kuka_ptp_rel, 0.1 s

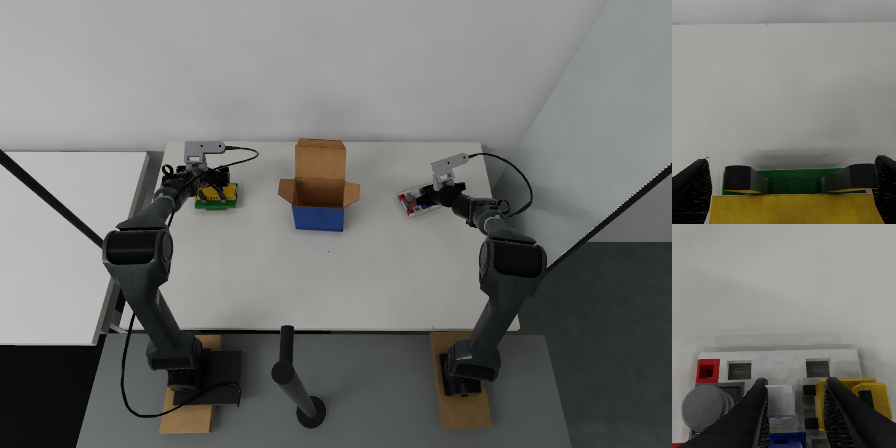R joints -11 111 -59 81 21 -107, 478 -274 57, 63 24 -74, 37 -93 2, 32. L joints 1 107 -68 -7 11 7, 489 339 98, 67 2 -74, 3 -100 0, 89. Camera -160 -27 1014, 48 1 -88, 3 -100 0

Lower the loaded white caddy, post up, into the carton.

R: PTP_REL {A1 0.00, A2 -0.13, A3 -0.01, A4 -0.42, A5 0.00, A6 0.51}
R: GRIP(32.0)
L: PTP_REL {A1 0.01, A2 0.03, A3 -0.07, A4 -0.01, A5 0.00, A6 0.01}
L: GRIP(89.7)
